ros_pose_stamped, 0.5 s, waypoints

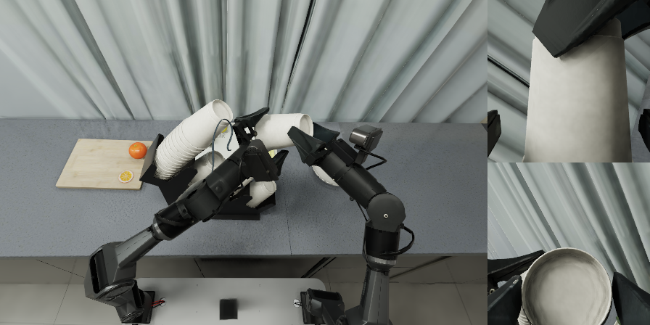R 275 -159 483, 77 63 11, 61 -66 -44, 63. L 288 -101 453, 76 -65 3, -37 -47 -80, 103. Camera -82 -27 883, 56 -2 -83, 1 -100 3
right_pose: {position: {x: 0.2752, y: -0.1591, z: 0.4831}, orientation: {x: -0.664, y: -0.077, z: -0.624, w: 0.405}}
right_gripper: {position: 0.0629}
left_pose: {position: {x: 0.2879, y: -0.1015, z: 0.4528}, orientation: {x: -0.473, y: 0.510, z: -0.714, w: 0.080}}
left_gripper: {position: 0.1030}

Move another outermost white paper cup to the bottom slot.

right_pose: {position: {x: 0.2862, y: -0.1760, z: 0.4394}, orientation: {x: -0.703, y: -0.078, z: -0.590, w: 0.389}}
right_gripper: {position: 0.0525}
left_pose: {position: {x: 0.2389, y: -0.0161, z: 0.4316}, orientation: {x: -0.533, y: 0.454, z: -0.707, w: 0.102}}
left_gripper: {position: 0.1043}
